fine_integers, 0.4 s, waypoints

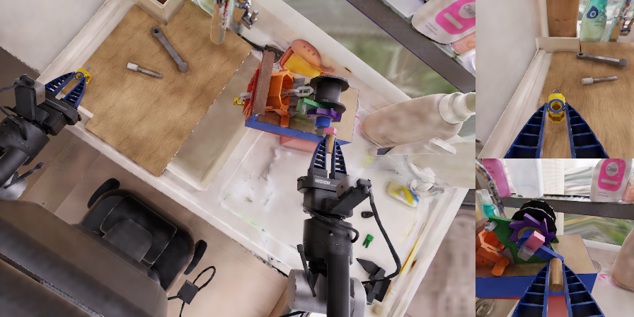R 468 -254 222, 89 40 -22, 40 -91 -3, 17. L 284 301 69, 93 12 -33, 13 -99 2, 24. Camera 249 -71 743, 15 -8 -98, 56 -81 15
46795,-25363,22189,-22087,-4426,-17645,1722,28404,30075,6939,-25105,-1848,-17750,2382

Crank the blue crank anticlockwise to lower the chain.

47069,-25906,22915,-21987,-4327,-17677,0,28419,30076,6941,-25105,-1827,-17625,0
